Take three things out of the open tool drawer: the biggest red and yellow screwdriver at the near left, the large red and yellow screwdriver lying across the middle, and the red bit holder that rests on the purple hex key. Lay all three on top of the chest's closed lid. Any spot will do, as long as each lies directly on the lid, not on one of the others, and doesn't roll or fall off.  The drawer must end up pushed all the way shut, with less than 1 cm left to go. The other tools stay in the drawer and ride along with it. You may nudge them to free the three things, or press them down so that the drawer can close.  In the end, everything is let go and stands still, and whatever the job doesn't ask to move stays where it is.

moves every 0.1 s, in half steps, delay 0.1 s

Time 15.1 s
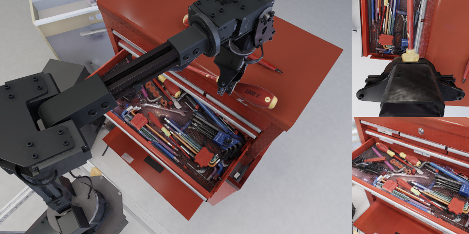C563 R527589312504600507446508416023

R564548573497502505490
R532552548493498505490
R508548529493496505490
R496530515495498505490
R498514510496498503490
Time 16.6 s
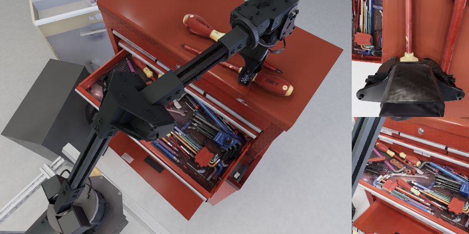C563 R539601324499600502445501416038

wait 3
R500486498501500496500
R498470498505500491500
R486446498510500486500
R471424498513498480500
R422444506505492481500
R377472513498486486500
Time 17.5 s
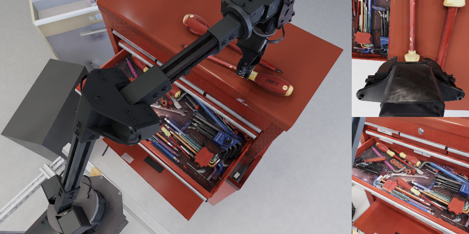C563 R535593323507600506446509416038

R347486519495480491500
R342486522494480489500
R345494521494480489500
R348502527497478490500
R356526538495476491500
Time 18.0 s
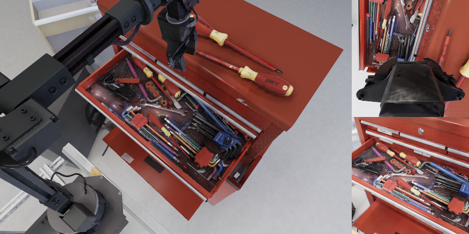C563 R501592327514599501456507411038

R366548549492476489500
R384574560493476491500
R399594568493474493500
R411612568487478492500
R415618567485480492500
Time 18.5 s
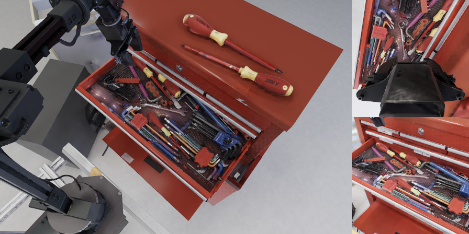C563 R474606340523597500470507405038

R421616569489478492500
R426616570491480491500
R455610553493486495500
R481608537493490497500
R505580517496496499500
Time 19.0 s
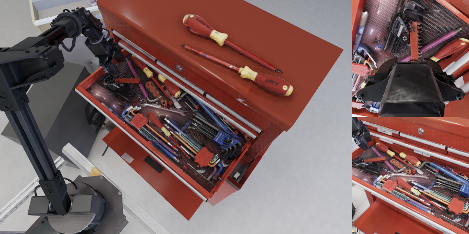C563 R458633355529596495484500401038

R513556508
R512526502
R510508500
R509502503
R508500501
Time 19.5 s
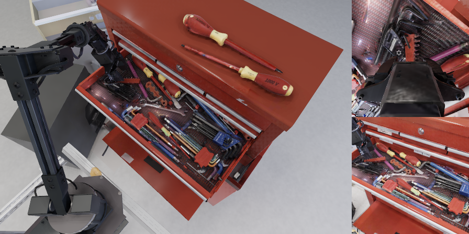C563 R459642357529596494486498401038

R508500501
R506500501
R504500499
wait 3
R502506500
R502510500500502500500
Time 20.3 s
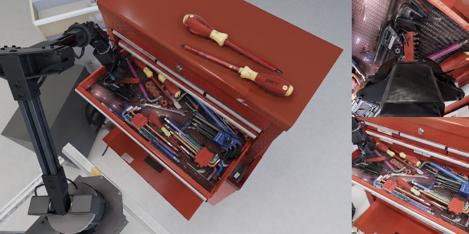C563 R460642357529596495486499401038

R506520497500504498500
R507530495500504498500
R509534495
R511534494
R509528493
